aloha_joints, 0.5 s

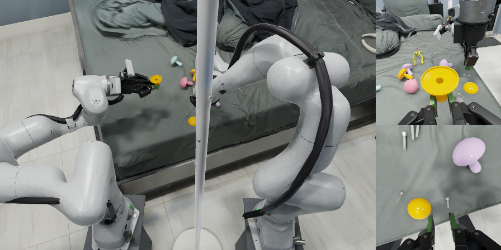R joints -9 23 37 -127 -24 143 38, 482 -42 83, 0 0 -100, 15 -99 0, 29. L joints 95 89 -75 -143 34 158 73, 526 180 193, 32 -90 -31, -94 -34 3, 21. Camera -313 -7 1138, 55 3 -83, 4 -100 -1
[1.665, 1.547, -1.302, -2.496, 0.587, 2.751, 1.272, 0.24, -0.153, 0.409, 0.646, -2.209, -0.421, 2.500, 0.665, 0.33]

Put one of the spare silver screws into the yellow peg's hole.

[1.665, 1.547, -1.302, -2.496, 0.587, 2.751, 1.272, 0.00, -0.164, 0.445, 0.619, -2.203, -0.444, 2.530, 0.638, 0.24]
